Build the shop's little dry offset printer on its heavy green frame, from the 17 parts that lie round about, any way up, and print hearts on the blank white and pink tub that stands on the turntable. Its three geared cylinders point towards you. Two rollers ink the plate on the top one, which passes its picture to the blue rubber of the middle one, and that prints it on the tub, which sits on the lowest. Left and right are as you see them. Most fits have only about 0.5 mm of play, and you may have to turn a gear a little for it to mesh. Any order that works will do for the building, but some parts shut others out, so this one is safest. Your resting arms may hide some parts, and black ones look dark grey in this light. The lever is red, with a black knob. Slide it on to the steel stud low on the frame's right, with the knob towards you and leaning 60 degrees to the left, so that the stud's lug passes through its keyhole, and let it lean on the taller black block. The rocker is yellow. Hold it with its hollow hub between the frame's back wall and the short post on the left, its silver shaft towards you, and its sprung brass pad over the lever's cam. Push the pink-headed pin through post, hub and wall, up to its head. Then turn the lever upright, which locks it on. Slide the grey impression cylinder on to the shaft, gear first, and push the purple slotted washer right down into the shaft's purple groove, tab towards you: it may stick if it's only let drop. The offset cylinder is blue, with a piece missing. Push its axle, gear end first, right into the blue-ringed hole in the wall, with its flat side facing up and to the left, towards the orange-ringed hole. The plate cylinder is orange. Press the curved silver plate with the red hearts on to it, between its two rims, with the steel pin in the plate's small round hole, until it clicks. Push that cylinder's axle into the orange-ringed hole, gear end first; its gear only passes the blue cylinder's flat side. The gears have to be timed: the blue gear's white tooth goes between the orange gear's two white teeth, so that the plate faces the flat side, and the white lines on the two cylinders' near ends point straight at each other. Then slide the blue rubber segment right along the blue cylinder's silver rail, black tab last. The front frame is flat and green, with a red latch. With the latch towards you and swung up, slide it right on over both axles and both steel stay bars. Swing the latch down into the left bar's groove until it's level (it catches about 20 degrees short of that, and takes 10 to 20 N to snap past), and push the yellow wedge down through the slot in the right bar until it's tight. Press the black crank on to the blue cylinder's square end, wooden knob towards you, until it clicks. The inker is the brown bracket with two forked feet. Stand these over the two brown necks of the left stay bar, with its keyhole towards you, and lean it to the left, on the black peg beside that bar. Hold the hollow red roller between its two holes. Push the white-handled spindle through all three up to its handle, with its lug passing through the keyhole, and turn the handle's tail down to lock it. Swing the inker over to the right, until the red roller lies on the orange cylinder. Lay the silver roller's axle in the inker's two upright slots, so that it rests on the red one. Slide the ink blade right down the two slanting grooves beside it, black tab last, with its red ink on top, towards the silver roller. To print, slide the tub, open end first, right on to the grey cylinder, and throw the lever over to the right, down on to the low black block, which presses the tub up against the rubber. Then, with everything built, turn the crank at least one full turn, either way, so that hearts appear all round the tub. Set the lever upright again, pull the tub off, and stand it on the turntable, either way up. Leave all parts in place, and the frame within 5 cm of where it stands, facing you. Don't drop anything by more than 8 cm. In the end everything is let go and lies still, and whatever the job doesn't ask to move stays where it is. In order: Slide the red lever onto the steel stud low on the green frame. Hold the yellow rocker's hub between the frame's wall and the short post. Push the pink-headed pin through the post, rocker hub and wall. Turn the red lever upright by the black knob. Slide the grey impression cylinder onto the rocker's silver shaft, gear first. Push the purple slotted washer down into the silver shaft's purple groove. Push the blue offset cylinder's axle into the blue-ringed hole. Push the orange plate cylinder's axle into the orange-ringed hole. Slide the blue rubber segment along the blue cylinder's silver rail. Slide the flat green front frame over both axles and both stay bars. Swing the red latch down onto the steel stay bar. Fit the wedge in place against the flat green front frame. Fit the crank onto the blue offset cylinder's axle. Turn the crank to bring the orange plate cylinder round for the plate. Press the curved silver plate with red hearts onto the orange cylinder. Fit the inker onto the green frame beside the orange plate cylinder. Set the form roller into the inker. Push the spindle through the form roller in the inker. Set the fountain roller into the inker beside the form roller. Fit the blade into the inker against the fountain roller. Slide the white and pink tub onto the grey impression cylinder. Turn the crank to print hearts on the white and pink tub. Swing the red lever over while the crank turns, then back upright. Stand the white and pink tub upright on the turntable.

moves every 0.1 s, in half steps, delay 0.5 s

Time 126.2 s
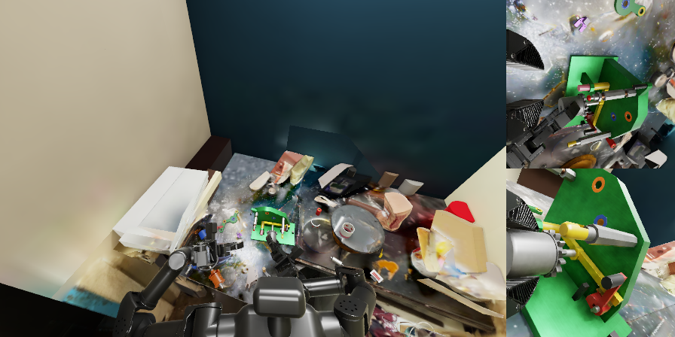C545 R526785388475534591565575489054e616751313 L482755363558567547581445479035e393732277

R503500512
R503498510
R503500510
R503500512
R503498512
